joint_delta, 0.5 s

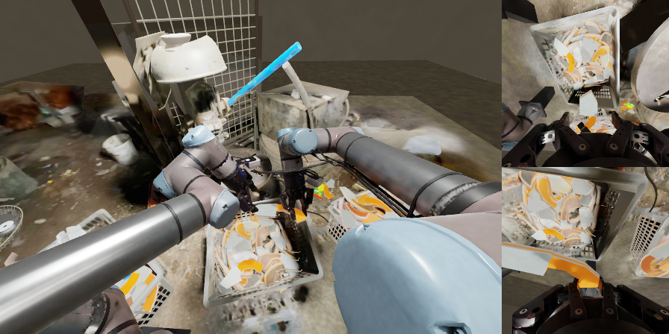R joints 97 -72 89 -68 -95 -193, 400 -146 460, -62 -17 -77, 36 -93 -8, 44. L joints 53 -93 115 -129 -115 47, 419 17 519, -4 -51 -86, 100 3 -6, 88. Camera 76 5 1016, 72 5 -69, 5 -100 -3

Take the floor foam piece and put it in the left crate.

R500500500500500500460 L482522527446509476500
